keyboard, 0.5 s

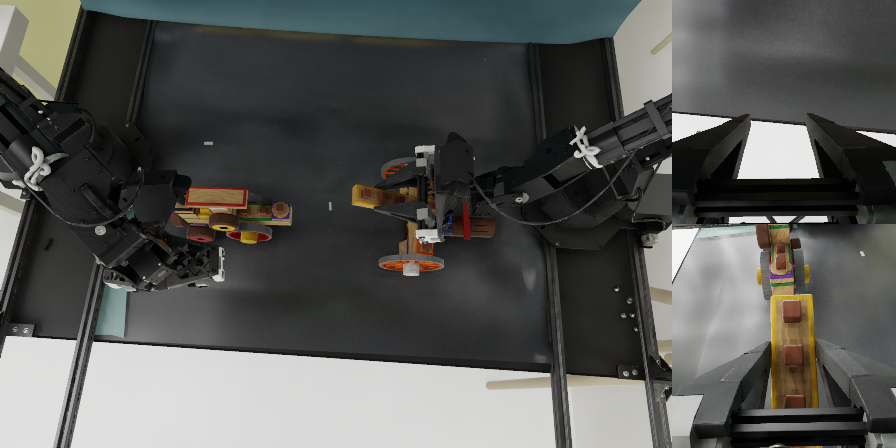R 81 655 232, -94 35 3, 4 0 100, 31. L -225 648 100, 1 100 0, 100 -1 7, 40. Camera 811, 1 96 27, 100 -1 0

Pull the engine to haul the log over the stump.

R> d13 r2 s1 j1 x31 L> x1
